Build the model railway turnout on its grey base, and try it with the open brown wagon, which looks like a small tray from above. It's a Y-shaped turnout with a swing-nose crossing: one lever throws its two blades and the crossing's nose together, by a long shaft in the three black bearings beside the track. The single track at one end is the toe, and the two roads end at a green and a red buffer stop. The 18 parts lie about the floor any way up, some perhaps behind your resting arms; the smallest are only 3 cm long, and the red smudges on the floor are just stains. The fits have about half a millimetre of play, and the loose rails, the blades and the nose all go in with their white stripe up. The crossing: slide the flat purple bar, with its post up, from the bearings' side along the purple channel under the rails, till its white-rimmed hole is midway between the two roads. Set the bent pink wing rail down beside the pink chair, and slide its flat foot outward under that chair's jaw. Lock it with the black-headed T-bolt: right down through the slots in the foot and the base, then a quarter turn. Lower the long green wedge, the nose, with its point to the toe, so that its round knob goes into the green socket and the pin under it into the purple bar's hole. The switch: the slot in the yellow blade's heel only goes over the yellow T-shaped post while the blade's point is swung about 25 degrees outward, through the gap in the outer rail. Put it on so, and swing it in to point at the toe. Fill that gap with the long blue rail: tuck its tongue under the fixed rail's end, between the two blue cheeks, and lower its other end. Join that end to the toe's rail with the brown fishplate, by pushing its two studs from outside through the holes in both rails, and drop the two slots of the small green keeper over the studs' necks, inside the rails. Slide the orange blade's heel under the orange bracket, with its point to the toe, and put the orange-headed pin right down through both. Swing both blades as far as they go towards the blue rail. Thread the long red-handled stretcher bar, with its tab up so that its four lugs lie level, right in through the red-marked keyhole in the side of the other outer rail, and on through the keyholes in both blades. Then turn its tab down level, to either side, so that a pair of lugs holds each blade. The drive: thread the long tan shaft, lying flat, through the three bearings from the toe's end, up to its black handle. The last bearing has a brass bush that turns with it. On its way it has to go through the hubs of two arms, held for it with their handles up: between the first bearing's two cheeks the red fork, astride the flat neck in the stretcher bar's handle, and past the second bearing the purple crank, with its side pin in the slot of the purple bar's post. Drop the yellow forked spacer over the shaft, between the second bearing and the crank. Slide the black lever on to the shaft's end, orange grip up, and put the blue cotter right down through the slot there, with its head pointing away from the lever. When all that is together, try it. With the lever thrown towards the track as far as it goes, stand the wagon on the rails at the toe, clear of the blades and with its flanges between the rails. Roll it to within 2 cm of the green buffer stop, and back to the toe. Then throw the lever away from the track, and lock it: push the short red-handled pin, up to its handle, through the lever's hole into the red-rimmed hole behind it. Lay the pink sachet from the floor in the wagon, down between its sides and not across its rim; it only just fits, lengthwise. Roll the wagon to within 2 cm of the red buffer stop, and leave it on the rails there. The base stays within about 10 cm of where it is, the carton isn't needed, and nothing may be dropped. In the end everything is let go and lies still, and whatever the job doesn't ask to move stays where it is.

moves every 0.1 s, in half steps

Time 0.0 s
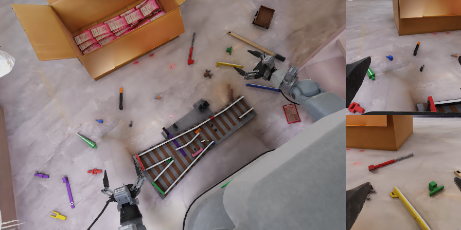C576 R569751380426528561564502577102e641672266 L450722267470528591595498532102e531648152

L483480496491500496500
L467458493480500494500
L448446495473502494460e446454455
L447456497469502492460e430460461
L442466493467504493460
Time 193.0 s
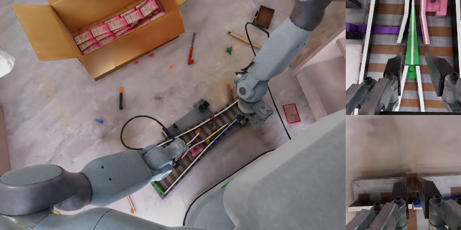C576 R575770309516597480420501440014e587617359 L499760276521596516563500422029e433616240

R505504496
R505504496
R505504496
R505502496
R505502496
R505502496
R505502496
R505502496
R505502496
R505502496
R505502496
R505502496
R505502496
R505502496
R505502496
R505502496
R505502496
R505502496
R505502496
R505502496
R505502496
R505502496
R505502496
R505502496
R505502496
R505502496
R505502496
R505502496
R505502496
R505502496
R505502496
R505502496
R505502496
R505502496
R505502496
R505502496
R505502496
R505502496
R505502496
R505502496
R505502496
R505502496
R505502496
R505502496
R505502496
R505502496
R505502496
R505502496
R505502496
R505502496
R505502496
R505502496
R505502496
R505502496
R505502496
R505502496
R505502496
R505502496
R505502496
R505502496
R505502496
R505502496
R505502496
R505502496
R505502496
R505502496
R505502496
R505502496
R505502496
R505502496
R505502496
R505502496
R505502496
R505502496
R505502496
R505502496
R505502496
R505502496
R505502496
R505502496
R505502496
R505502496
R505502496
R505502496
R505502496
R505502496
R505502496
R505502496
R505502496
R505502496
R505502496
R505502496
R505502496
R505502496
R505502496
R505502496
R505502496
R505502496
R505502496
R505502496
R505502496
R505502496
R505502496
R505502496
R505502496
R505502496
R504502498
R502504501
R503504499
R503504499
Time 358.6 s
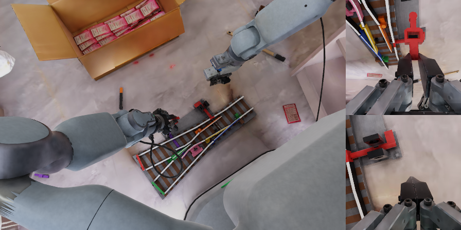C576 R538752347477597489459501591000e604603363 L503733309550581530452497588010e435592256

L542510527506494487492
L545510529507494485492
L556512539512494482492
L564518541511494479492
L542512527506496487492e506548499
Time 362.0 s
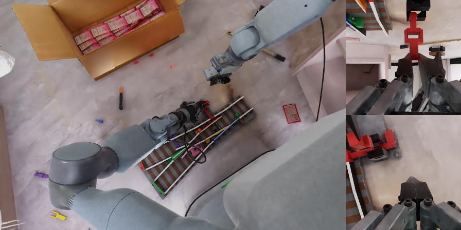C576 R538752347477597489459501591000e604603363 L532748329569550552441499580010e445635251

L497516501
L498514499
L500512500e505518484
L502514501e506522483
L497512501
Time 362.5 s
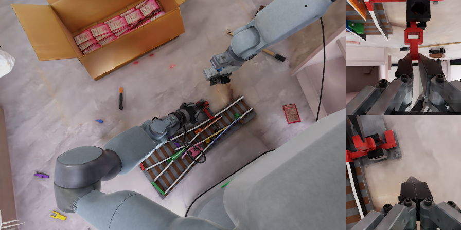C576 R538752347477597489459501591000e604603363 L532751329569550552441499580010e447639250

L497506501
hold
hold
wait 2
L502504501499500497492
L502506501
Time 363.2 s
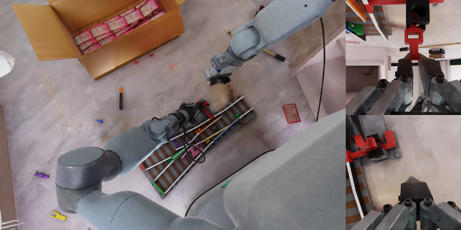C576 R538752347477597489459501591000e604603363 L532752329570550552441499580010e447640249

L500508500
L500506500
L502510501e505518484
L502514501e508522484
L497510501
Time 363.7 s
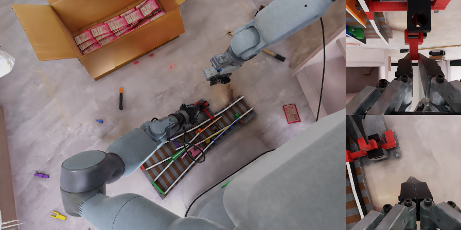C576 R538752347477597489459501591000e604603363 L532754329570550552441500580010e448643248

L497504501
hold
L500502500
hold
L500504500
L502504501e503510488
L502504501e503512485
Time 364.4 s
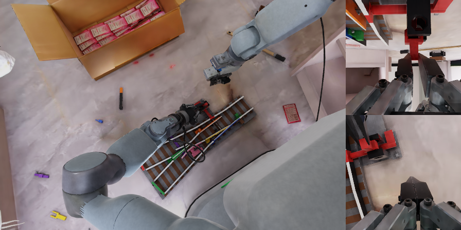C576 R538752347477597489459501591000e604603363 L532755329570550552441500581010e449644247

hold
L500502500
hold
L498502499
L497502501
L499504502e502510487
L499504502e504512486
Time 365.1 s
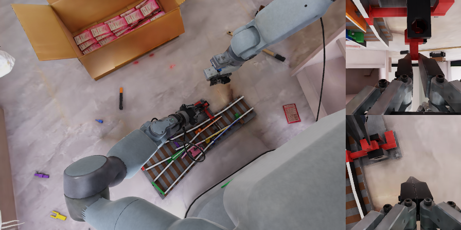C576 R538752347477597489459501591000e604603363 L532756329570550552441499581010e450646245

L496504502
L495506504
L497506505
L499506504
L498506503
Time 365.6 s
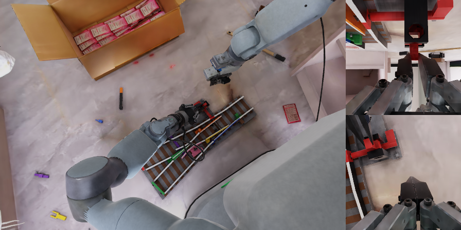C576 R538752347477597489459501591000e604603363 L532757329570550552441500580010e451647244

L498504503e504510491
Le502508489
hold
hold
hold
R532470509495508492500
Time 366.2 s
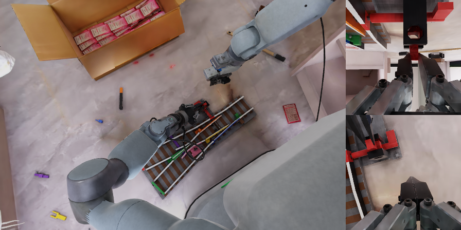C576 R539751347478597488460503592000e605602363 L532758330570550552441500580010e451648243

R565442518494516484500
R577452529496518483536
R572476521495518485536
R576492519494518484528
R550494516497512491510e503476499
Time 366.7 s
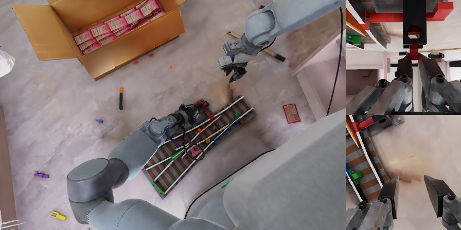C576 R556743352489598485475512596034e614593363 L532758330570550552440500580010e451648243

R549498520498512489500e496474499
R564498527499516487500
R576500530498520484500
R553500520498514489500e500484500
R550502523499512490500e490482501
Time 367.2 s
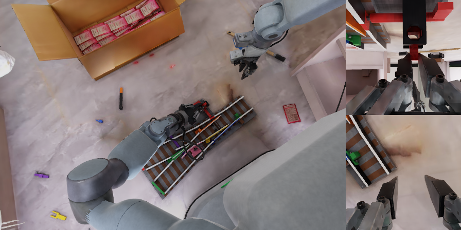C576 R569743356497599483489516598035e615589362 L531758330570550552440500580010e451648243

R562502529500516488500
R576502533500520486500
R552502522499514490500e496488499
R547502526499514490500e487486501
R560502532500516488500
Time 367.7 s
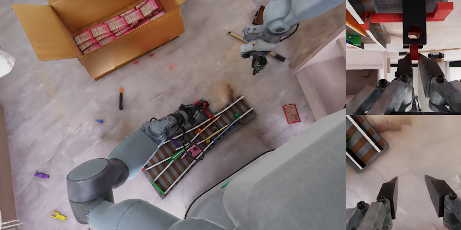C576 R583744361504598482504518598035e615586362 L531758330570550552440500580010e451648243

R574504541502520487500
R552504527501516491500e493492500
R550506530503516492500e484492502
R560506536505516489500
R570506546503520488500
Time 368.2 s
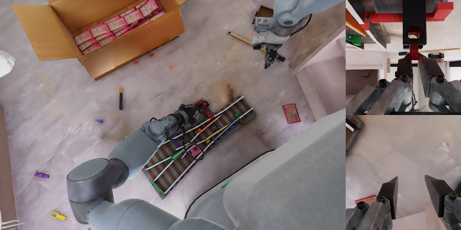C576 R597745369510598482520515597035e615586362 L531758330570550552440500580010e451648243

R549506532503516492500
R549510534504516493500e489504502
R553512539505518492500e482508502
R569514552507520490500
R546510535504514493500
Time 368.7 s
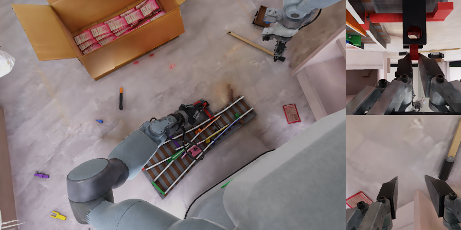C576 R610747378514598484536510593035e614588363 L531758330570550552440500580010e451648243

R544516536504514493500e489518502
R544524543506516494500e483528504
R553526554507516493500
R541520539506512494500
R526526529505508496500
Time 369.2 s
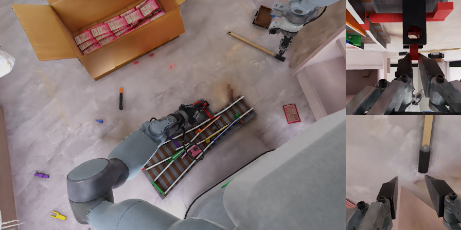C576 R619752387516598486547505588035e613594363 L531758330570550552440500580010e451648243

R516532520504506498500
R513530516503506499500
R509524515e478526500
R507520514503504499500e477522499
R514516511
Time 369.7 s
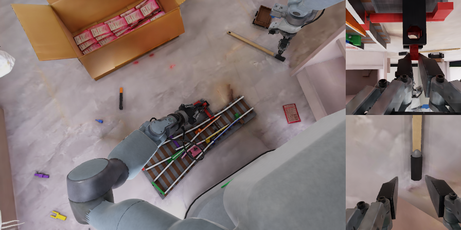C576 R621759390516598488551503586035e610601363 L531758330570550552440500580010e451648243

R513514509
R506512509501502498500
R503512509
R503514509502502501500
R504508505
